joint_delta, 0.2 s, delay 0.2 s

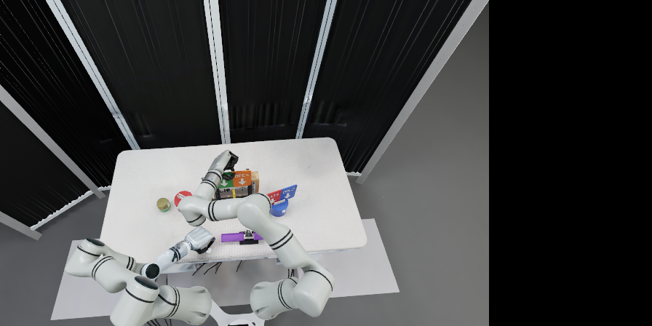R joints 133 -86 19 -65 67 91 -117, 448 -30 306, 0 -38 -93, 100 3 -1, 4, tips -13 101 101, -31 108 129, -29 87 77, -41 86 60, -60 81 54. L joints -35 -82 0 -113 65 46 52, 248 108 22, -35 -36 -86, 71 -70 0, 0, tips 13 98 100, 39 103 131, 36 84 80, 49 85 63, 64 81 53. Camera -121 -46 1233, 55 -2 -83, -6 -100 -1

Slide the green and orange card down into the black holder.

R495485497495491499519496t500500500l500500500 Li500500500l500500500
